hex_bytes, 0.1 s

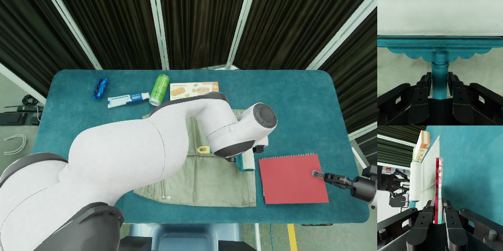R 485 771 100, -83 39 41, 42 91 -1, 9. L 143 774 199, -14 99 0, 0 0 -100, 26. Camera 867, 0 93 36, 100 0 0

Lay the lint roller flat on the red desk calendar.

7FC800805800800800FF1800800800800800800FEB
